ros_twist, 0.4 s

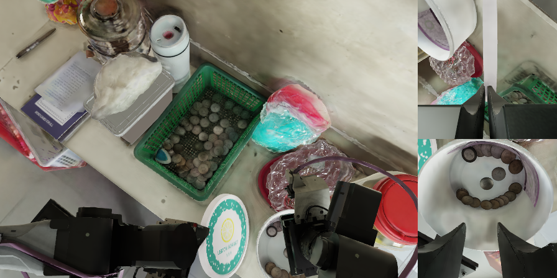R 254 -157 122, 12 17 -98, 71 -70 -3, 37. L 176 11 141, 24 -51 -83, -34 75 -56, 2. Camera 169 -12 795, 24 18 -95, 57 -82 -1

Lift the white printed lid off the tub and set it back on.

right_twist: {linear: {x: -0.001, y: 0.000, z: 0.058}, angular: {x: 0.01, y: 0.00, z: 0.01}}
right_gripper: {position: 0.038}
left_twist: {linear: {x: 0.001, y: 0.002, z: 0.000}, angular: {x: 0.00, y: 0.00, z: 0.00}}
left_gripper: {position: 0.000}
